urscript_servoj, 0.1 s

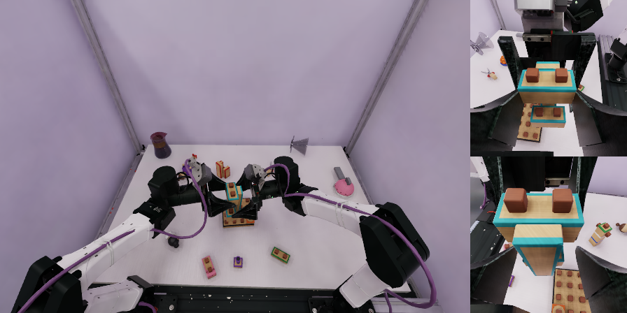R joints 32 92 56 20 -66 -16, 256 33 221, -17 98 -9, 98 18 1, 85. L joints -26 66 41 24 53 2, 251 40 272, 19 -98 0, -98 -19 0, 63. Camera -126 16 825, 70 2 -71, 2 -100 -1
servoj([0.5561, 1.6007, 0.9723, 0.3566, -1.1575, -0.2807]) # right
rq_move(0) # right
servoj([-0.4516, 1.1555, 0.7155, 0.4189, 0.9185, 0.0281]) # left
rq_move(66) # left

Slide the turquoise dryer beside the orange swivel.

servoj([0.5679, 1.6083, 0.9660, 0.3724, -1.1482, -0.2747]) # right
rq_move(189) # left
